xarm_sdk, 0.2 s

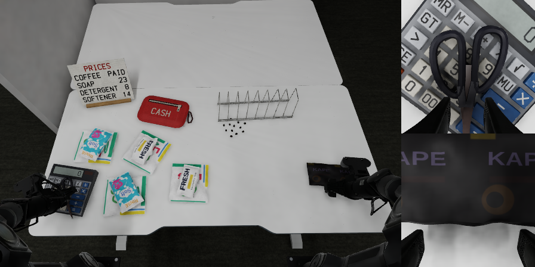R 250 -461 25, 22 -1 -97, -9 -100 -1, 84. L 215 460 53, 37 6 -93, 47 -87 13, 30. Camera 14 -7 861, 48 2 -88, 0 -100 -2
right.set_servo_cartesian([249.8, -461.2, 25.2, -179.3, -12.8, -5.4])
right.set_gripper_position(713)
left.set_servo_cartesian([215.3, 460.0, 53.1, 171.9, -20.4, 31.1])
left.set_gripper_position(256)

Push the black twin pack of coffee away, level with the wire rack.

right.set_servo_cartesian([246.0, -457.3, 15.7, -178.8, -12.2, -5.8])
right.set_gripper_position(718)
left.set_servo_cartesian([212.0, 456.1, 43.0, 171.8, -19.8, 30.6])
left.set_gripper_position(252)
